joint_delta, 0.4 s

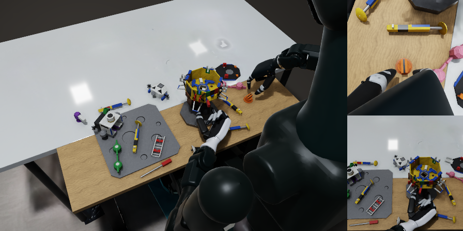R joints -46 -58 54 8 -20 -6 35, 448 -281 46, -6 42 -91, 98 21 3, 28, tips -29 56 214, -22 101 207, -28 67 143, -46 80 131, -69 89 130. L joints -14 7 -41 9 -153 8 13, 430 -45 73, 97 -22 5, -21 -96 -19, 42, tips 5 60 219, 0 122 214, 16 73 153, 34 84 140, 58 94 142. Camera -140 383 901, 56 -28 -78, -45 -89 0

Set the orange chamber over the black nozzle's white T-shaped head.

R500500500500500500500497i500500500 L469486514542499512499458t500500500i500500500
